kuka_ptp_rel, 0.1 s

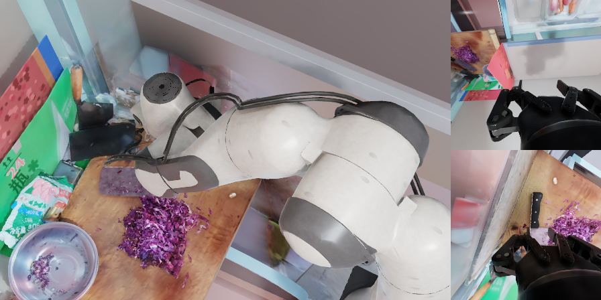R joints 6 18 -17 -130 9 147 -46, 526 -360 73, 0 0 -100, -45 89 0, 51. L joints 3 -64 7 -161 4 127 6, 350 306 399, 50 2 -87, 2 100 3, 88. Camera 204 31 1250, 19 -37 -91, -89 -46 0

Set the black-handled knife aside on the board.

R: PTP_REL {A1 1.10, A2 1.09, A3 -0.48, A4 2.03, A5 -2.14, A6 -3.13, A7 2.66}
R: GRIP(50.5)
